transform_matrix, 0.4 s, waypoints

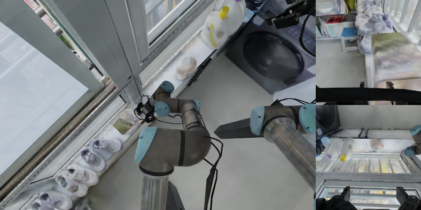R 375 -413 797, 49 -3 -87, 0 100 -3, 88. L 535 96 102, 4 70 -71, 100 -6 0, 44. Camera 365 119 1364, 12 -13 -98, -72 -69 0
right matrix: -0.870 -0.003 0.493 0.375 -0.018 0.999 -0.027 -0.413 -0.493 -0.033 -0.870 0.797; gripper: 0.088
left matrix: 0.042 0.998 0.042 0.535 0.713 -0.060 0.699 0.096 0.700 0.001 -0.714 0.102; gripper: 0.044

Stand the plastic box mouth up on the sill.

left matrix: 0.045 0.998 0.043 0.533 0.712 -0.062 0.700 0.101 0.701 -0.001 -0.713 0.098; gripper: 0.004
